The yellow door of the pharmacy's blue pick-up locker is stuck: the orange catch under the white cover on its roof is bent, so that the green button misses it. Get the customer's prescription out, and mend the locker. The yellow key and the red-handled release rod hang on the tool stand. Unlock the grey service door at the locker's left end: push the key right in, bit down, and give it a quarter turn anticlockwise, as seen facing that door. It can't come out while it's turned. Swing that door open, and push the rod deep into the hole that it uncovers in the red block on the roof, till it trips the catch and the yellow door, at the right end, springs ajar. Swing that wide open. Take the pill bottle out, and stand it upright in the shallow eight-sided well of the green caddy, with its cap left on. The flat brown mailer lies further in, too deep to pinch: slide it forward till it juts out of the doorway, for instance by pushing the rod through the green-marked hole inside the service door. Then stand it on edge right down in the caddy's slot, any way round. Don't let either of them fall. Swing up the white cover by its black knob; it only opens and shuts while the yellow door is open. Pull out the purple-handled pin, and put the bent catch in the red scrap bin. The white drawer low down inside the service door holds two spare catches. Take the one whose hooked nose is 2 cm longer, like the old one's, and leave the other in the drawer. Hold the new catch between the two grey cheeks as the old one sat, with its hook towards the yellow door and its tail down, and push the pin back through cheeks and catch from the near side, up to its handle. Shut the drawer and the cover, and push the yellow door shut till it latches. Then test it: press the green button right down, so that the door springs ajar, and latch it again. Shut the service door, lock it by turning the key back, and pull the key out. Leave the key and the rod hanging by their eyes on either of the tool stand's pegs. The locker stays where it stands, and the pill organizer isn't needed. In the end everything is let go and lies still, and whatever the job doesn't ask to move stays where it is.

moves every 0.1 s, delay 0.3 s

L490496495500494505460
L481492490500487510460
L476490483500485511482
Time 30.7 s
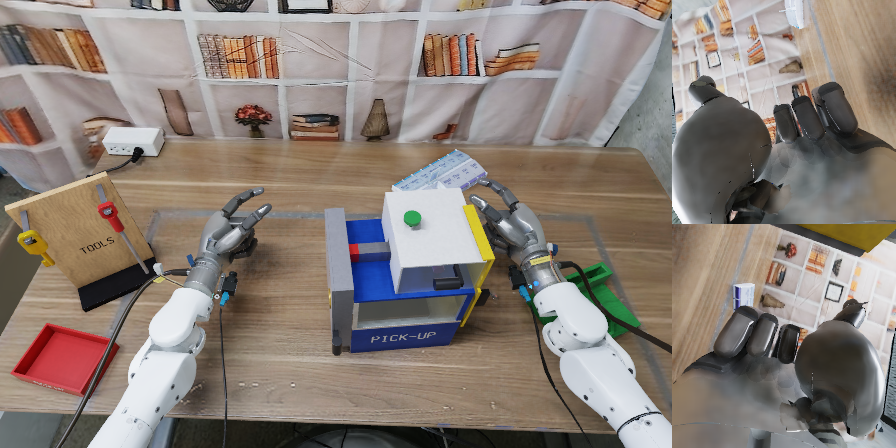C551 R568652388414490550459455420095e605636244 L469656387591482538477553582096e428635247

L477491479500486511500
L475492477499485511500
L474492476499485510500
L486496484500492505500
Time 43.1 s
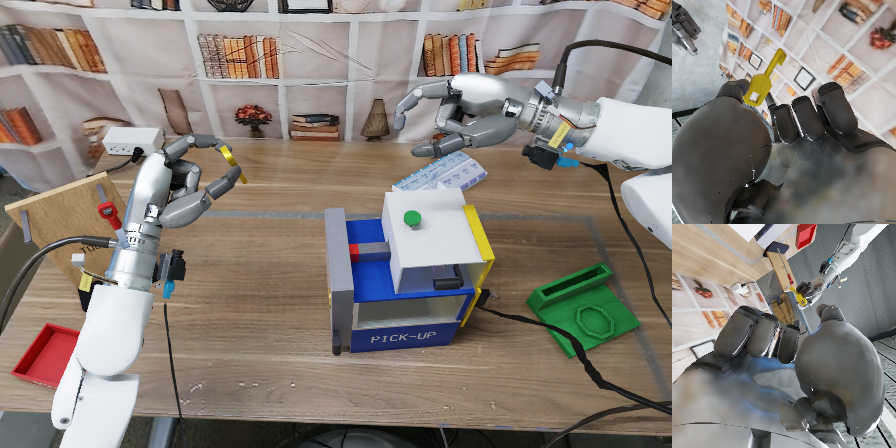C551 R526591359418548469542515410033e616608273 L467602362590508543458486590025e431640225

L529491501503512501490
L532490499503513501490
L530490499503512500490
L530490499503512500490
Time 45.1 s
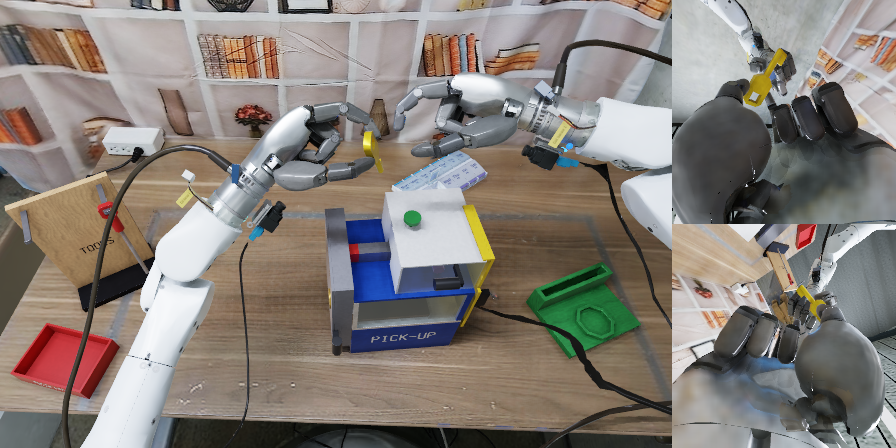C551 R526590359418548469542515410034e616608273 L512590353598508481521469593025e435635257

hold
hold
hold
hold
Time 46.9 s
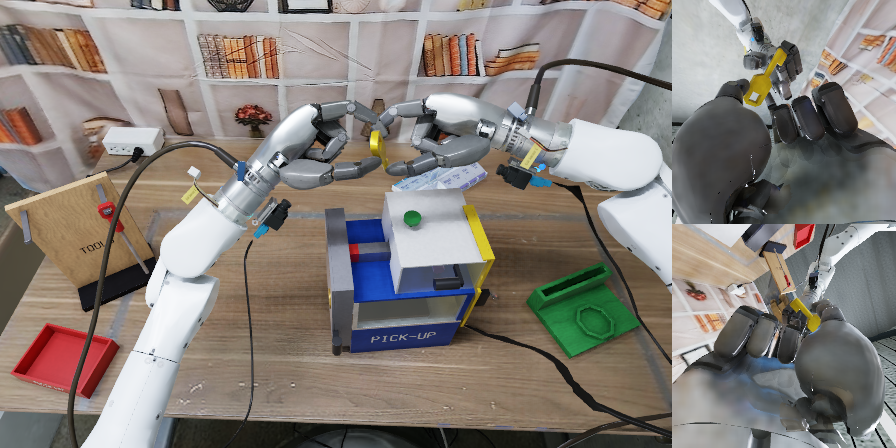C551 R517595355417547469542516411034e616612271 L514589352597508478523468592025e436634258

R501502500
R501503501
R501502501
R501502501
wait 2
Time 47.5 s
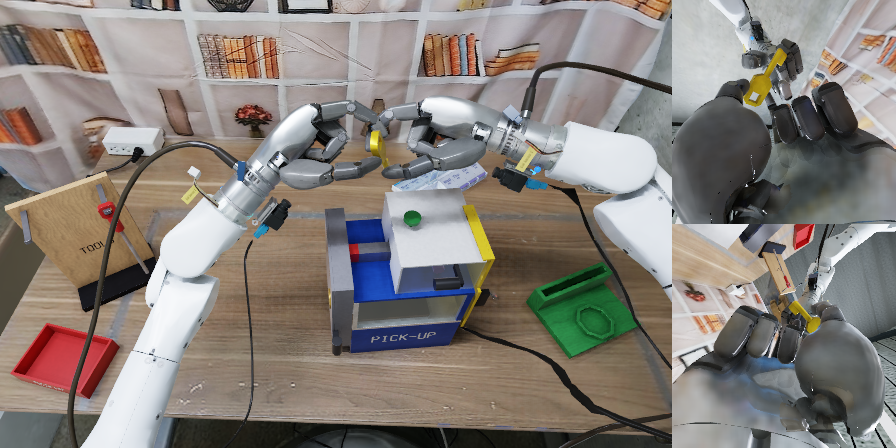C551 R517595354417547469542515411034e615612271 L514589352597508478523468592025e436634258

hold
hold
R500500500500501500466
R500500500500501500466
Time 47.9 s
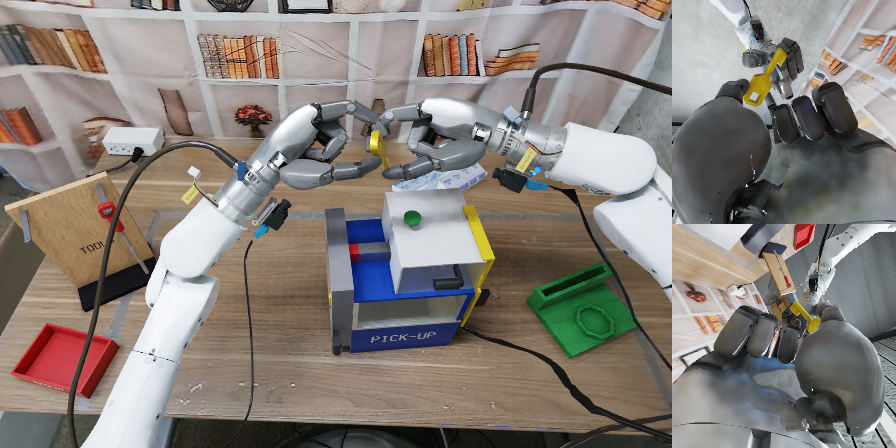C551 R517596354417547469542515411034e615612270 L514589352597508478523468592025e436634258

hold
hold
hold
hold
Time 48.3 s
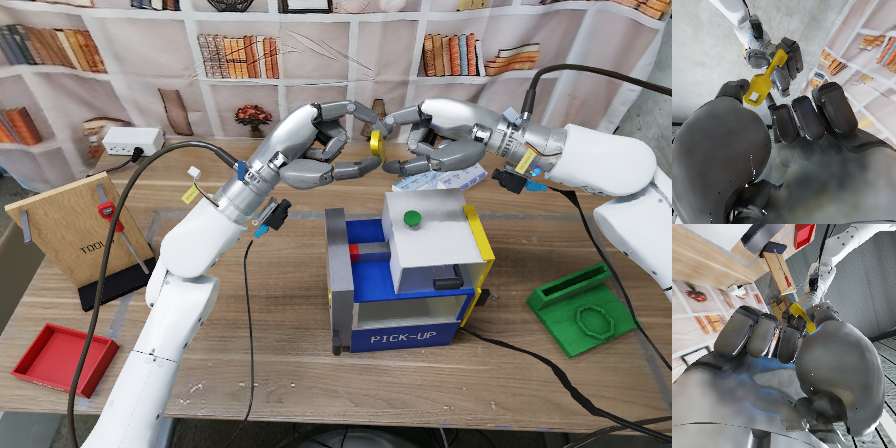C551 R517596354417547470541515410006e616612270 L514589352597508479523468592025e436634258

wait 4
L499500500500501500531
L499500500500501500531
L500500501500500500524
hold
hold
hold
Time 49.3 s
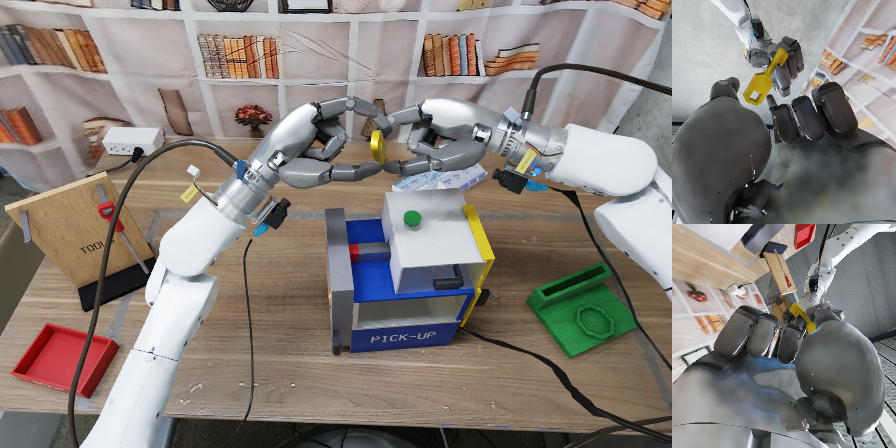C551 R517596354417547470541515410006e616612270 L514588352597508478523468592049e436634259

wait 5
L487499502
L475498505
L465492505504499502500
L463488503507499505500
R495499495494495500497 L471482499511498510500
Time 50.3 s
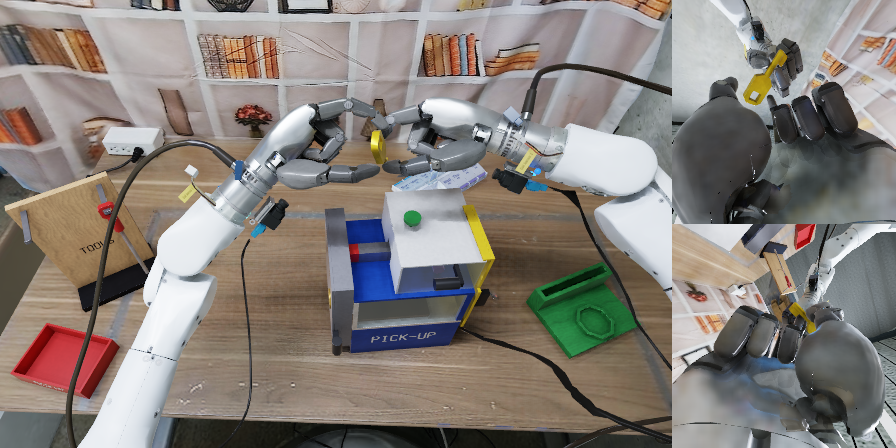C551 R517596354417547470541515410006e616612270 L512589352597508477524469592050e435633259

R489498491488490500497 L480478495514498513500
R485496490486488500497 L486476490515499514500
R485496490486488500497 L488478490515499514500
R485497490485488500497 L491480490515499515500
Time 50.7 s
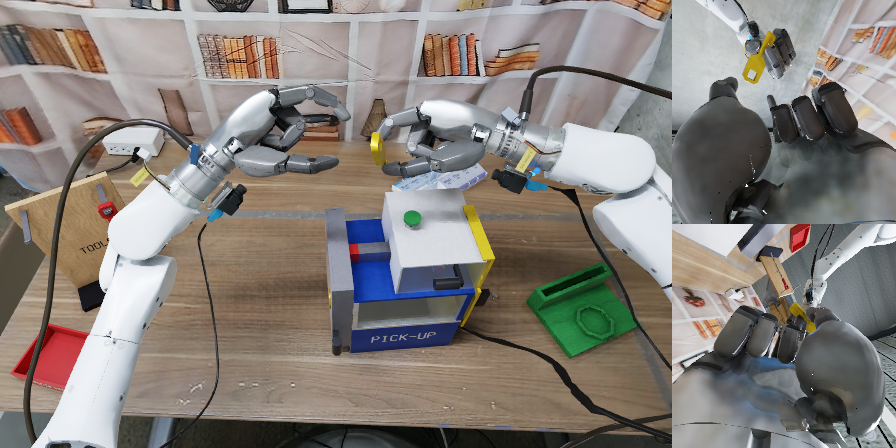C551 R516596353418545463545510411006e614612272 L500585353596520480527462589050e428629262

R485497490485488500497 L492481490515499515500
R485497490486488499497 L494483490515499514500
R485496490486488499497 L495485491515499514500
R491497494492493500497 L497488491514500515500
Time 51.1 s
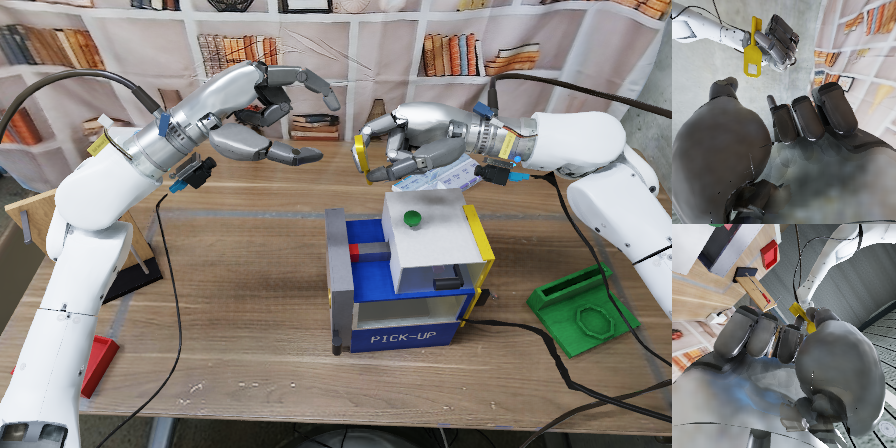C551 R510595348426534441560492420006e608610279 L496579349590542487535452580050e421622265

R496498499 L498488491514500515500
R500499500e506493501 L500490491515500515500
Re507492501 L502491491515500515500
L503493492514500515500
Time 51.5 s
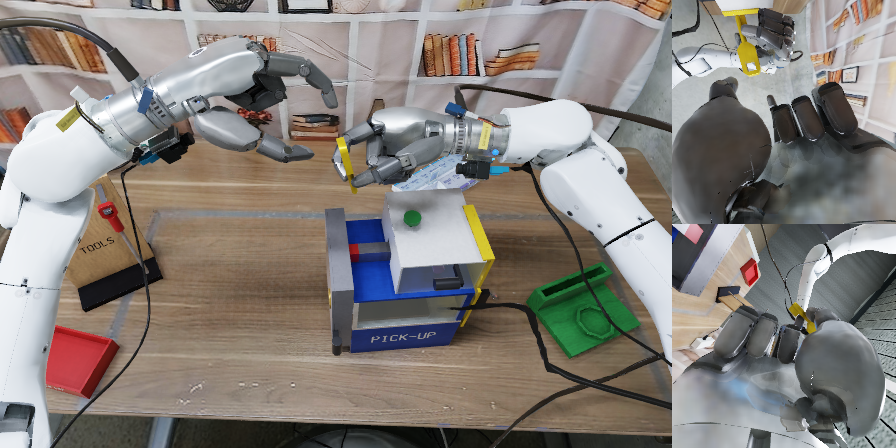C551 R506595345434524428569480430006e603607284 L495575346579562497545445571050e416615268

L504494492514501515500
L506497492514501516500
L507498492514501516500
L507499492514502515500
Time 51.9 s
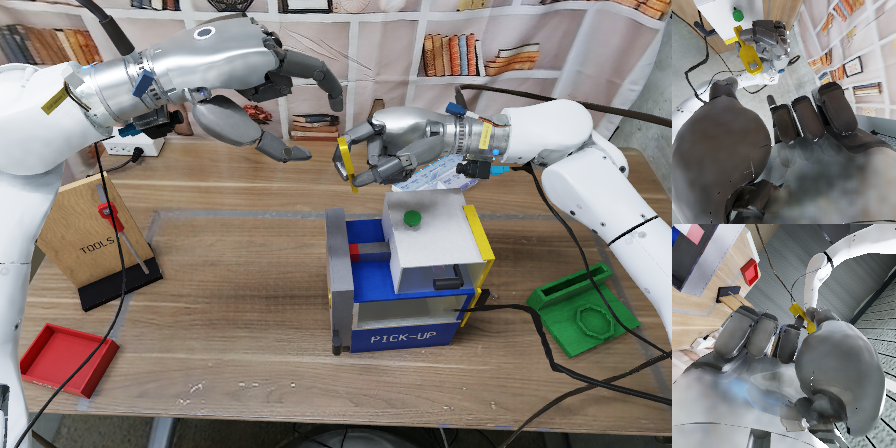C551 R506595345435524428569480430006e604606284 L495574343564576511557444560050e413609271

Re506494501 L508501493514502515500
Re506493501 L509502494513502516500
L509503493513503516500
L509503494514503516500
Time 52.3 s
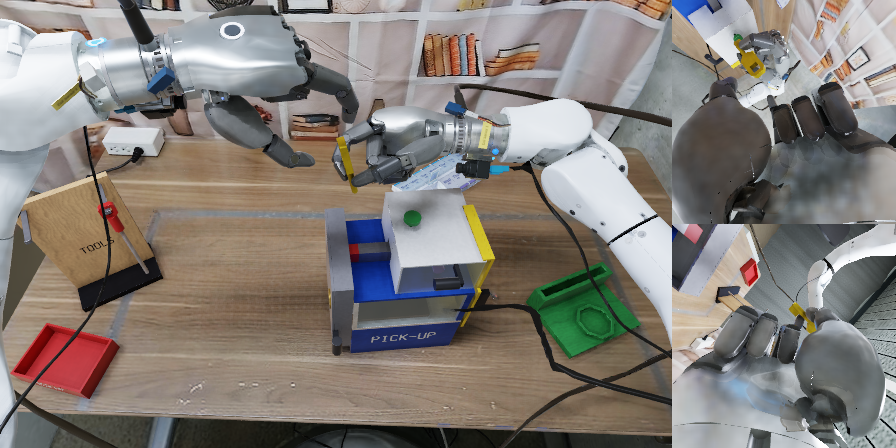C551 R506594345435524428569481431006e604605284 L498574341546585526569447549050e412603275

L509504495514503515500
L509504495514503515500
L508504496512503514500
L506502496508503509500
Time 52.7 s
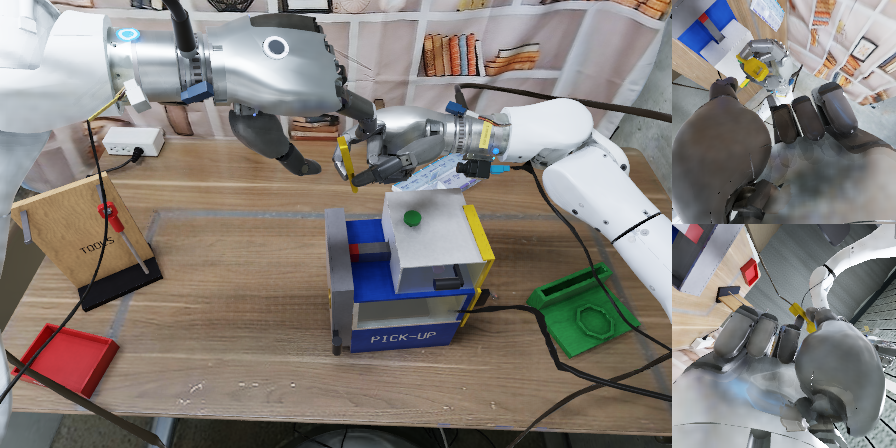C551 R506594345435524428569480431006e605604285 L501577340528587541581456538050e412598279

L505502498509503510500
Re505494501 L505504500511504513500
Re505494501 L505502498508504509500
R500502500 L504501499509503509500
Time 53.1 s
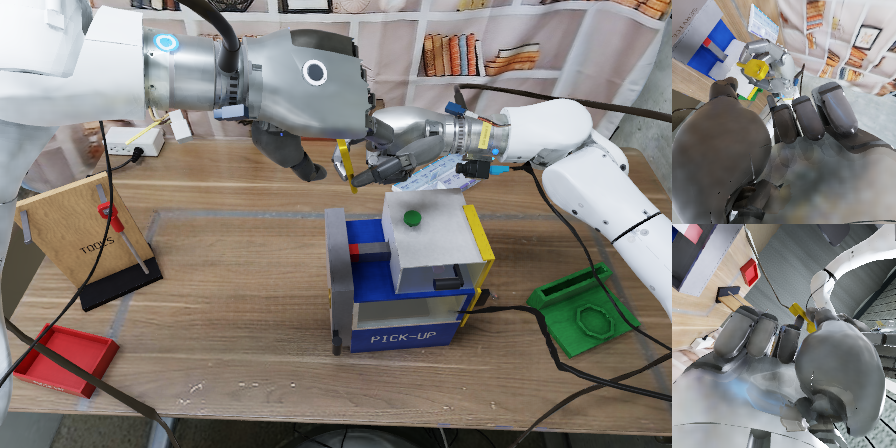C551 R506594345435524428569480431006e605604285 L503579339515584553589465530050e413594282

L502504500512503513500e498483505
L503502498508504509500e497485503
L501499498502502504500
hold
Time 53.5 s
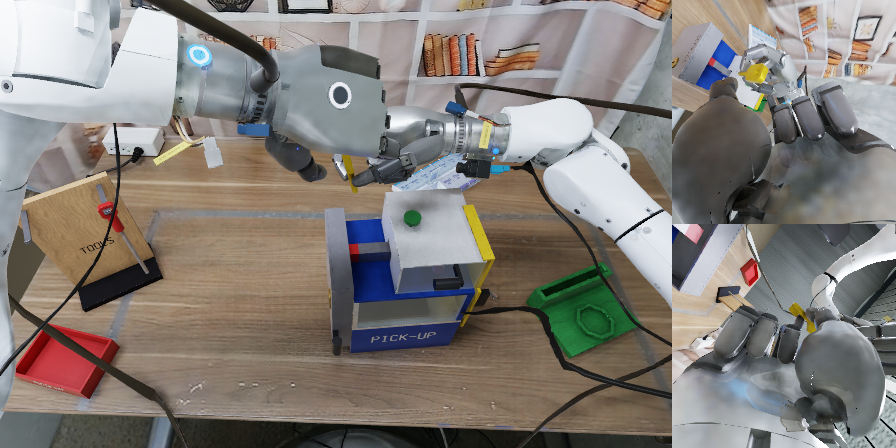C551 R506594345435524428569480431006e606602285 L504580339505577563594476523050e415590284

hold
hold
hold
L500507504502501499483
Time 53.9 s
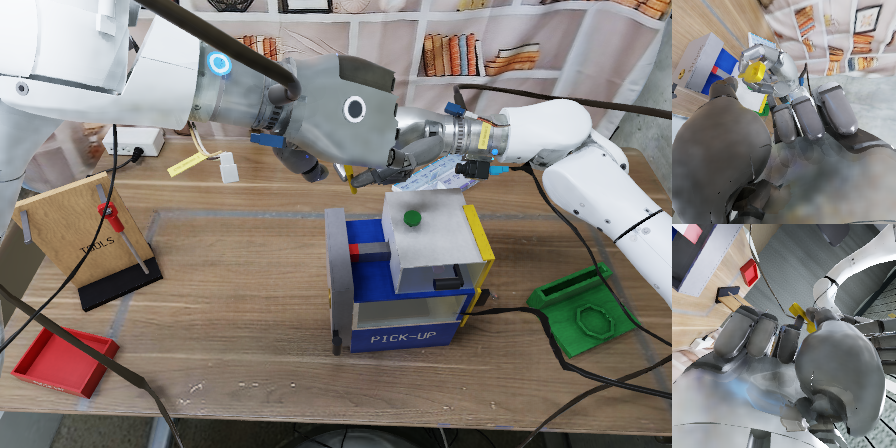C551 R506594345435524428569480431006e606602285 L504581339502575567596480520050e414587285

L500513508504501499483
L501513506502501499493
L502510505
L501508506
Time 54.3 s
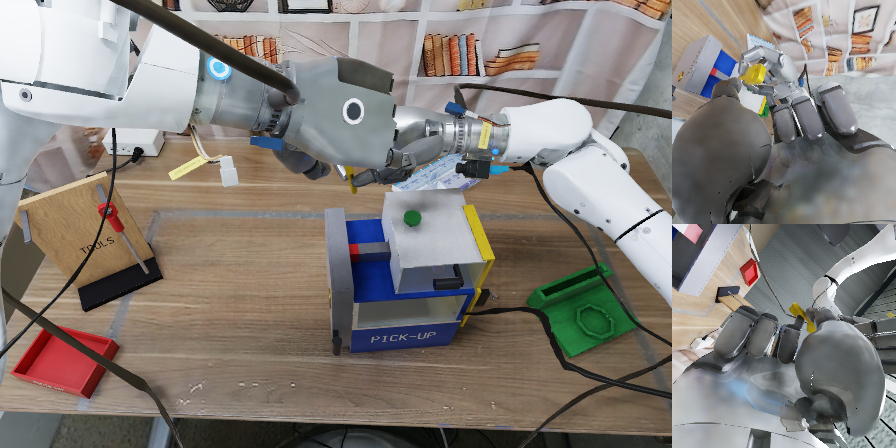C551 R506594345435524428569480431006e606602285 L504582341502573568596480519038e414588285

L500507506501500499500e496501496
L500504504e494498495
L499505503
L501506504
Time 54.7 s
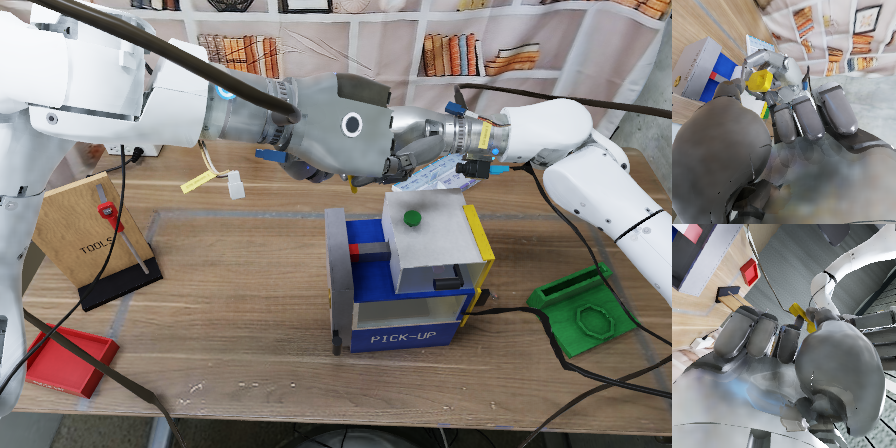C551 R506594345435524428569480431006e606602285 L505586344504572569596478518034e416592285

L501507504
L501507504e496497498
L501504502e495495498
L499501501
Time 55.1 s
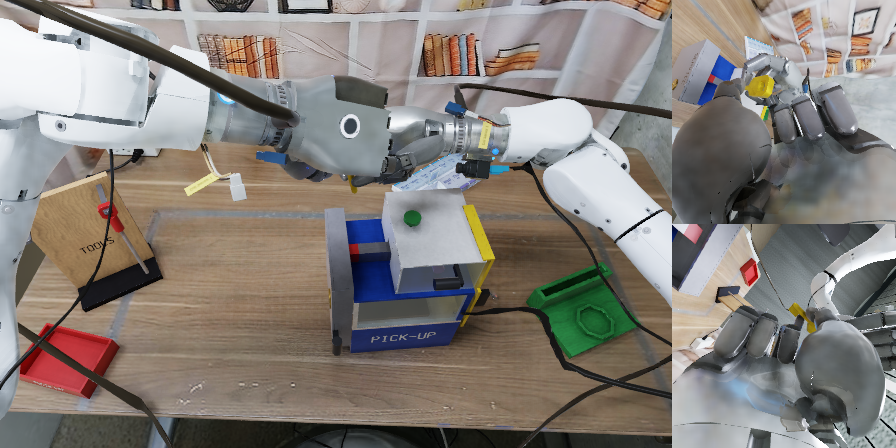C551 R506594345435524428569480431006e606602285 L504588345503572570596478518034e415592284

hold
hold
hold
hold
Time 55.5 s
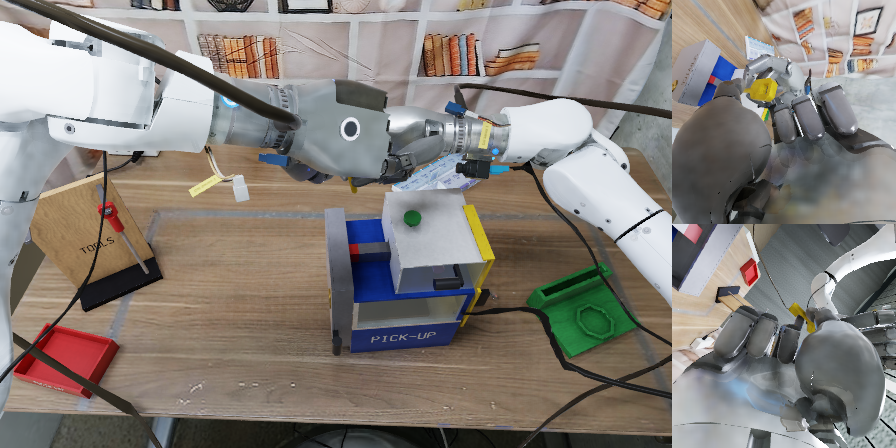C551 R506594345435524428569480431006e606602285 L504589346504572569596478518034e414592283

L500500500500501500466
L500500500500501500466
hold
hold
hold
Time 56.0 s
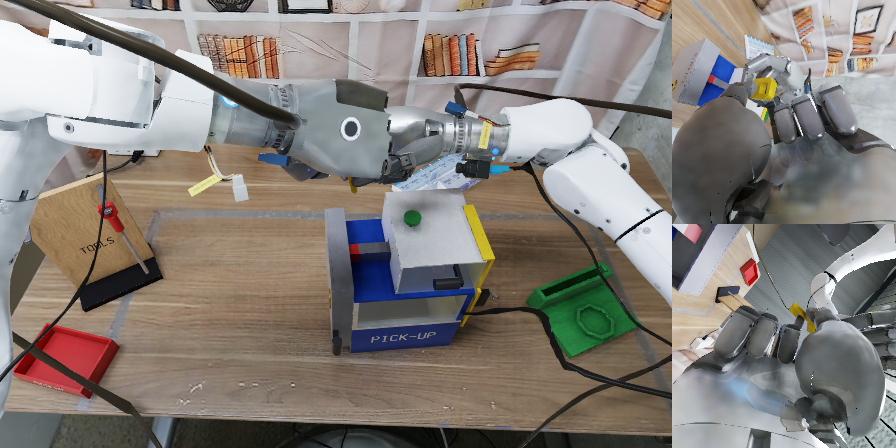C551 R506594345435524428569480431006e606602285 L505589346504572569596478517007e414592283

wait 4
R500500500500500500531
R500500500500500500531
R500500500500500500520
hold
hold
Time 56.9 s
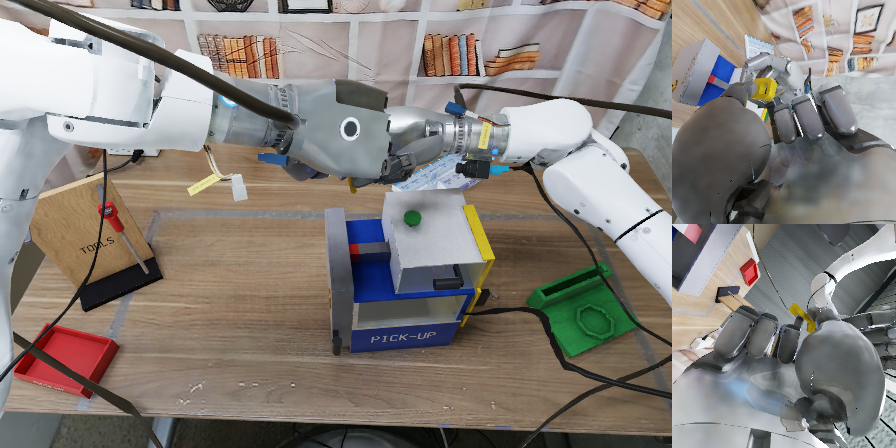C551 R506594345435524428569480431020e606602285 L505589346504572569596478517006e414592283

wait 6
R508497508
R515494517
R518491523
R518490523 Le493493497
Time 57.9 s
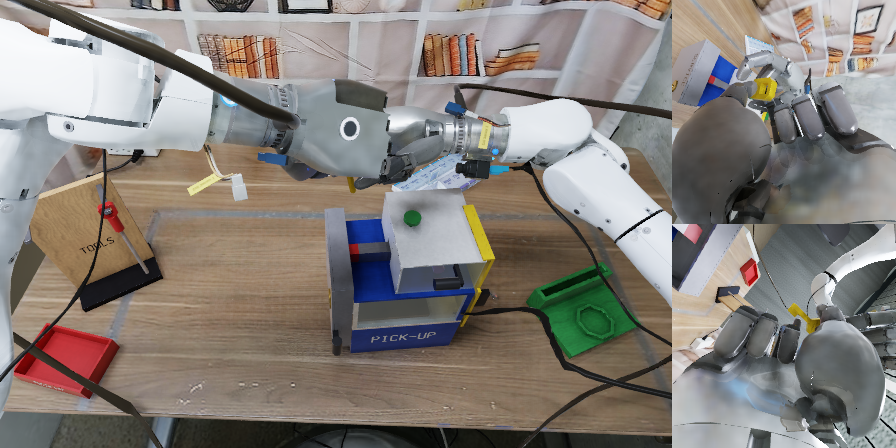C551 R506594346435524428569480431031e606602286 L504589346504572569596478517006e414591283

R518490523 L493507499496496495497e486501485
R518490523 L485515500491491491497
R510493515e495484509 L482521500489489488497
R503496506e502490503 L482522499489490488497
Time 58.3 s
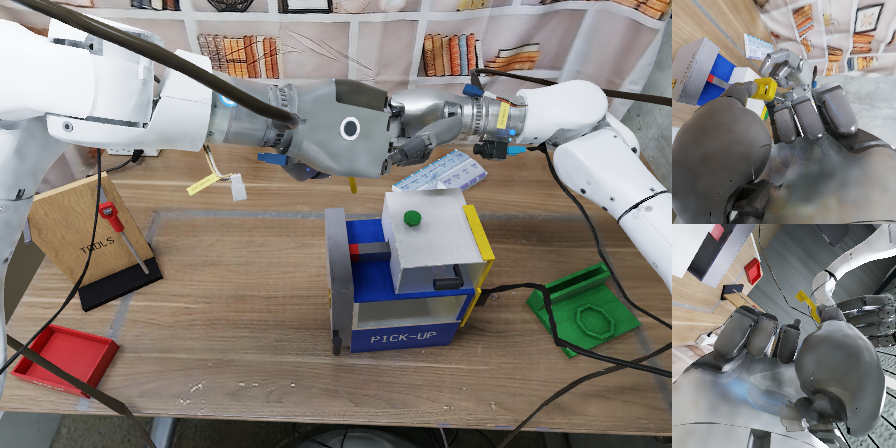C551 R514592353435524428570480431031e603598289 L504589346505572569596476518006e412592282

R499504500 L483523499488490488497
R499503499 L483522499488490487497
L484522499489490487497
L484523499489489488497
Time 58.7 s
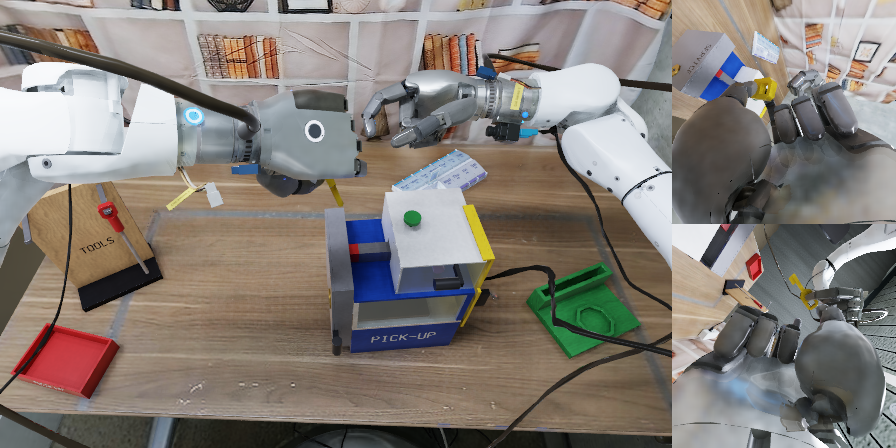C551 R517589358434524428569481430031e600593293 L498596346508581559588466535006e407598272

L485524499488489488497
Re505494500 L486524499488490487497
Re505493500 L486524499489490487497
R500504500 L486524499489489487497
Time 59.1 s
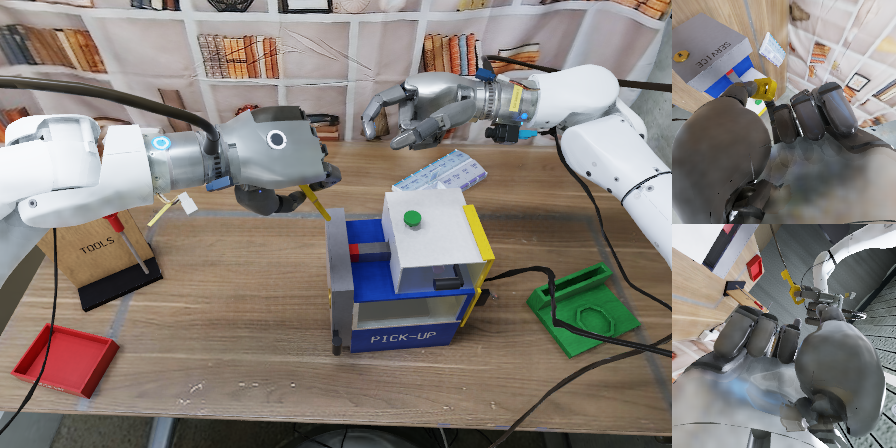C551 R517590358435524428569480430031e601593293 L492604346515587547575459553006e404606260

L487524498488489487497
L489525497489490487497e501514471
L490525498489490487497
L490526497489489488497
